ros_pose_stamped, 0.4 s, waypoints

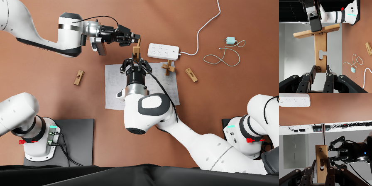R 278 32 325, 98 -1 -21, 2 100 4, 27. L 374 26 316, -17 -98 1, -1 0 -100, 27. Camera -165 29 1102, 33 -1 -94, -1 -100 1
right_pose: {position: {x: 0.2775, y: 0.0315, z: 0.3252}, orientation: {x: 0.018, y: 0.778, z: 0.008, w: 0.628}}
right_gripper: {position: 0.0271}
left_pose: {position: {x: 0.3738, y: 0.0263, z: 0.3161}, orientation: {x: -0.059, y: -0.703, z: 0.706, w: 0.064}}
left_gripper: {position: 0.0267}

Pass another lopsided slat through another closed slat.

right_pose: {position: {x: 0.2795, y: 0.0285, z: 0.3176}, orientation: {x: 0.064, y: 0.783, z: -0.047, w: 0.617}}
right_gripper: {position: 0.0000}
left_pose: {position: {x: 0.3765, y: 0.0283, z: 0.3141}, orientation: {x: -0.056, y: -0.703, z: 0.706, w: 0.062}}
left_gripper: {position: 0.0000}
